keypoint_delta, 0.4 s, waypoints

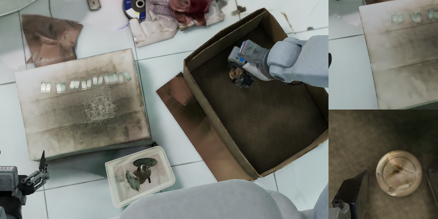R 210 1423 356, -26 96 13, 43 0 90, 50. L -331 1179 110, 0 56 83, 100 0 0, 101. Camera 1440, 0 98 17, 100 0 0

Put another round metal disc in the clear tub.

R499495500510500519491500480 L500500500
